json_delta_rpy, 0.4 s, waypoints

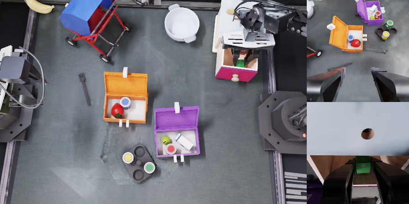R 181 -298 73, -26 -1 -96, 0 -100 1, 22. L 1 254 263, 2 -62 -78, -100 -2 -1, 42. Camera -196 -25 939, 26 0 -97, 4 -100 1

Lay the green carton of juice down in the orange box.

{"right": {"position": {"x": 15.5, "y": 1.0, "z": 40.5}, "rotation": {"roll": 0.5, "pitch": -1.3, "yaw": -0.3}, "grip": 0.00}, "left": {"position": {"x": 0.0, "y": 0.1, "z": -0.2}, "rotation": {"roll": 0.1, "pitch": 0.0, "yaw": -0.1}, "grip": 0.67}}
